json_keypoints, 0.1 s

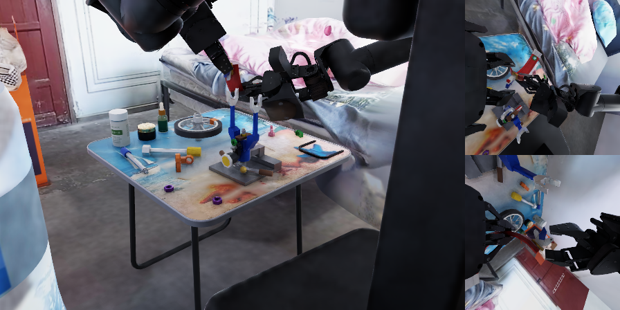R 464 -80 162, 86 47 -22, 49 -62 61, 7. L 460 -32 251, -9 -60 -79, -86 45 -25, 55. Camera -349 657 461, 69 -61 -40, -66 -75 0
{"right": {"points": [361.2, -136.6, 187.8, 457.3, -72.0, 153.7, 470.5, -88.6, 170.2]}, "left": {"points": [470.6, 40.3, 345.9, 427.8, -15.1, 241.3, 492.3, -49.4, 260.3]}}

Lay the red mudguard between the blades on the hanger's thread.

{"right": {"points": [364.6, -131.4, 190.3, 464.5, -72.8, 157.3, 473.9, -84.9, 170.2]}, "left": {"points": [470.5, 46.2, 339.7, 427.4, -19.0, 241.1, 497.5, -43.8, 256.0]}}
